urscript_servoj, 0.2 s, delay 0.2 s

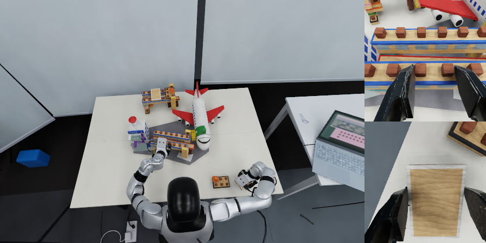R joints -25 -92 45 33 10 -59 65, 158 -337 50, -11 24 -96, 90 44 0, 63. L joints -56 43 -20 -13 -89 58 52, 388 79 160, 83 -24 -51, -28 -96 0, 45. Camera -83 6 1153, 52 -3 -85, -9 -100 -2
servoj([-0.4436, -1.6118, 0.7829, 0.5764, 0.1660, -1.0233, 1.1392]) # right
rq_move(53) # right
servoj([-0.9690, 0.7470, -0.3577, -0.2355, -1.5542, 1.0050, 0.9068]) # left
rq_move(110) # left

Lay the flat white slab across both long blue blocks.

rq_move(93) # right
servoj([-0.9399, 0.7517, -0.3977, -0.2248, -1.5439, 1.0277, 0.8950]) # left
rq_move(154) # left
